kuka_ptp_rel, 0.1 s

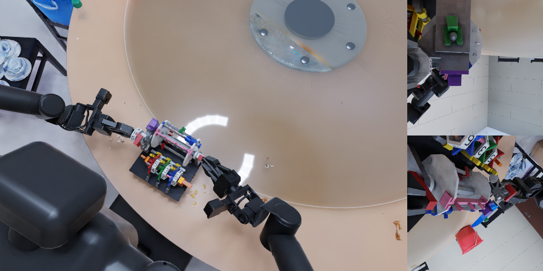R joints 126 -102 -82 -108 8 -35 -11, 312 -146 187, 33 91 -26, 64 -1 77, 17. L joints 125 101 72 -112 125 15 -47, 265 141 179, 26 -97 0, 1 0 100, 42. Camera 162 -221 1010, 26 16 -95, 52 -85 0

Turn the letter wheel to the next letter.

R: PTP_REL {A1 -0.09, A2 -0.23, A3 -0.07, A4 0.34, A5 -0.12, A6 -0.12, A7 0.09}
R: GRIP(0.0)
